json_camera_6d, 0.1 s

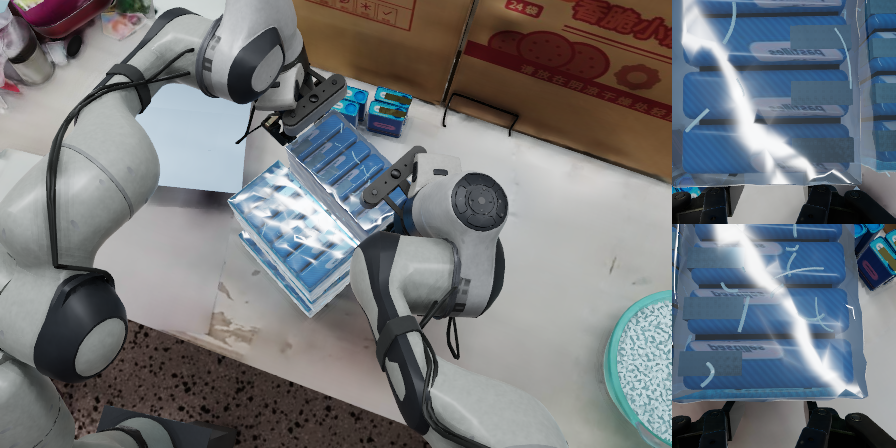R 106 2 999, -16 7 99, 74 -65 16, 53. L -53 -164 1058, 15 46 87, -75 63 -21, 53. Camera 1237, 0 -28 -96
{"right": {"position": [0.106, 0.002, 0.999], "rotation": [-0.653, -0.756, -0.052, 0.741, -0.651, 0.162], "gripper": 0.053}, "left": {"position": [-0.053, -0.164, 1.058], "rotation": [0.648, 0.619, -0.444, -0.746, 0.633, -0.206], "gripper": 0.053}}

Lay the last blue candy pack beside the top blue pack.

{"right": {"position": [0.070, -0.015, 0.999], "rotation": [-0.625, -0.771, -0.126, 0.754, -0.637, 0.161], "gripper": 0.053}, "left": {"position": [-0.036, -0.130, 1.049], "rotation": [0.622, 0.600, -0.503, -0.756, 0.626, -0.188], "gripper": 0.053}}
